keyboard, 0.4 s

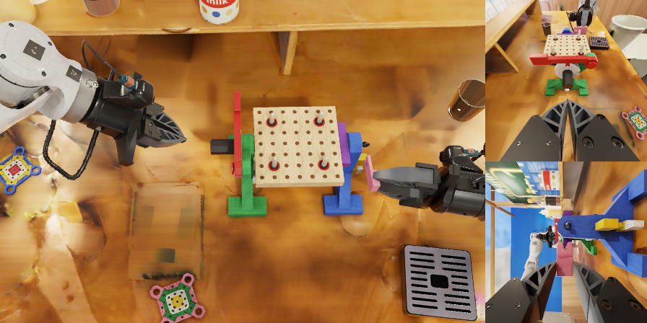R 220 650 258, -98 3 20, 3 100 0, 25. L -103 626 327, 69 72 1, 2 -1 -100, 6. Camera 784, 0 91 42, 100 0 0

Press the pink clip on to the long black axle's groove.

R> d1 f5 w6 e1 j1 x25 L> x1
